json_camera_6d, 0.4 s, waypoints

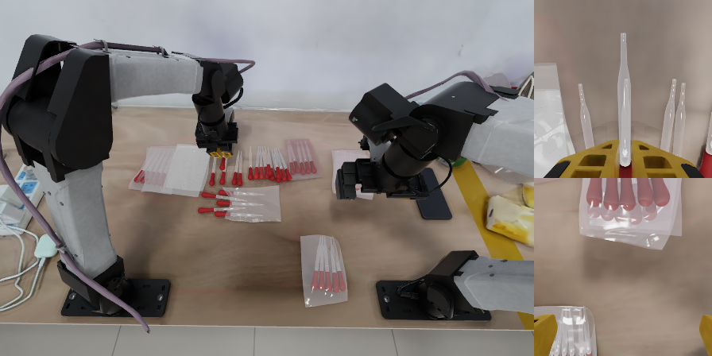R 209 30 512, 2 41 91, 100 0 -2, 93. L -115 -65 675, 4 53 85, 100 -1 -4, 6. Camera 562, -2 -55 -83
{"right": {"position": [0.209, 0.030, 0.512], "rotation": [0.008, -0.914, 0.405, 1.000, -0.002, -0.025], "gripper": 0.093}, "left": {"position": [-0.115, -0.065, 0.675], "rotation": [0.012, -0.848, 0.530, 0.999, -0.013, -0.044], "gripper": 0.006}}

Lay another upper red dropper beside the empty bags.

{"right": {"position": [0.209, 0.030, 0.512], "rotation": [0.007, -0.915, 0.405, 1.000, -0.002, -0.024], "gripper": 0.094}, "left": {"position": [-0.128, -0.072, 0.672], "rotation": [0.006, -0.862, 0.507, 0.999, -0.013, -0.033], "gripper": 0.001}}
